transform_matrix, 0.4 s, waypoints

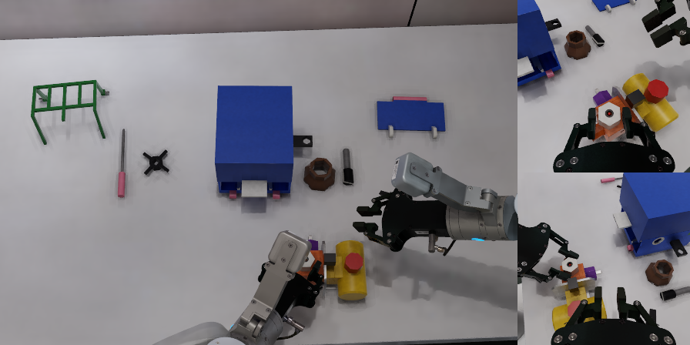R 479 -208 132, 30 77 -57, 93 -36 1, 17. L 438 -118 75, 70 -49 -52, -56 -83 3, 32. Camera 114 -25 1039, 45 -4 -89, -9 -100 0
right matrix: 0.195 0.934 0.300 0.479 0.532 -0.357 0.768 -0.208 0.824 0.010 -0.566 0.132; gripper: 0.017
left matrix: 0.445 -0.559 0.699 0.438 -0.267 -0.828 -0.493 -0.118 0.855 0.033 -0.518 0.075; gripper: 0.032

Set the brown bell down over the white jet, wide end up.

right matrix: 0.311 0.802 0.510 0.528 0.437 -0.597 0.673 -0.198 0.844 0.014 -0.536 0.099; gripper: 0.052
left matrix: 0.445 -0.559 0.700 0.438 -0.266 -0.829 -0.493 -0.118 0.855 0.033 -0.517 0.075; gripper: 0.040
